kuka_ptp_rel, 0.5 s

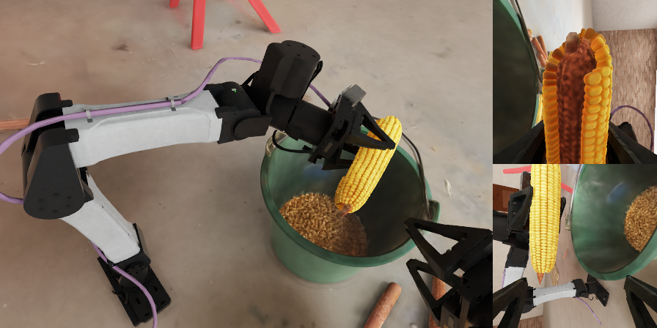R joints 32 88 81 -19 -43 59, 310 -7 342, 19 93 -33, 15 -36 -92, 89. L joints -14 85 74 -7 45 -75, 391 121 355, 49 -85 -22, 7 -21 98, 48. Camera 35 6 725, 40 48 -79, 77 -63 1

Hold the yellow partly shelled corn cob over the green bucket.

R: PTP_REL {A1 1.43, A2 3.14, A3 0.69, A4 6.34, A5 1.15, A6 5.29}
R: GRIP(89.5)
L: GRIP(4.8)
